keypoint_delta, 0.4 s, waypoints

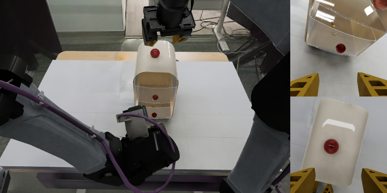R 47 277 455, -6 91 40, 98 -1 19, 50. L 16 490 334, 22 41 89, 91 -42 -3, 41. Camera 559, 0 73 68, 100 0 0

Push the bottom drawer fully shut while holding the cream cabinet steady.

done
